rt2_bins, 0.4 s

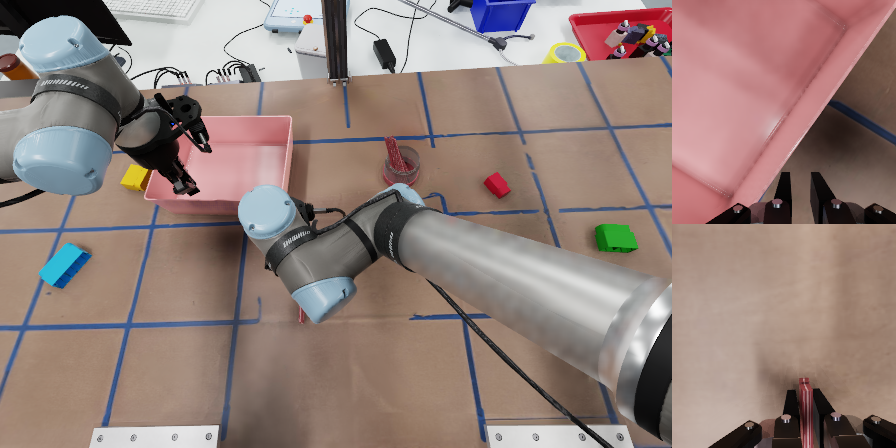R 416 94 16, 0 0 -100, 0 -100 0, 12. L 559 304 166, 0 0 -100, -86 -51 0, 15. Camera 221 -17 704, 41 4 -91, -2 -100 -5

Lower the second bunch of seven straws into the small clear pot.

0 128 128 128 128 128 128 219 128 128 128 128 128 128 210
